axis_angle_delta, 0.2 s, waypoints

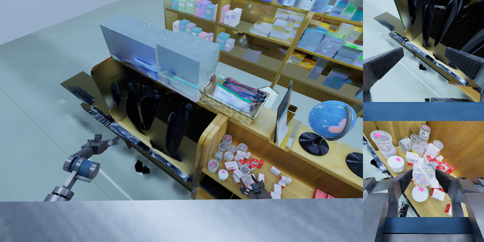R 370 -351 107, 74 -2 -67, 22 -94 27, 56. L 574 399 215, 74 1 -68, 2 -100 0, 92. Base. Camera 51 -3 1035, 61 0 -79, -1 -100 -1

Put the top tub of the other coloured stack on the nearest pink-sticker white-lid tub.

right position: -2.0 -1.5 -0.7; rotation: 0.05 -0.06 -1.00 1.1; gripper: 4.6
left position: 0.1 0.1 -0.1; rotation: -0.06 0.30 -0.95 0.1
base: 0.0 0.0 0.0
